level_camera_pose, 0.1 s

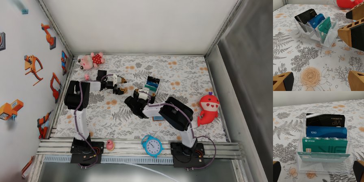R 54 876 474, 33 30 90, 94 -3 -34, 92. L -91 883 530, 96 27 7, 8 -2 -100, 66. Camera 946, -1 87 48, 100 1 0
R513719368533530590594497466092 L477721383596527507508498400066

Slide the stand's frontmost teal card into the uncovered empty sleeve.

R516719368536527589593498464093
